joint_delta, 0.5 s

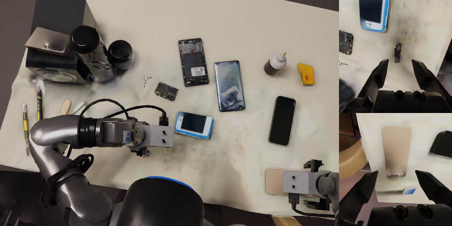R joints -56 -103 85 -1 12 -16 46, 171 -328 69, 0 5 -100, 99 16 0, 79. L joints -65 62 -63 -37 -65 76 -5, 187 84 46, 3 -26 -97, -98 -18 2, 51. Camera 102 9 965, 18 4 -98, 23 -97 0

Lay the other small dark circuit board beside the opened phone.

R506495503503499501501499 L495496501499502492493501
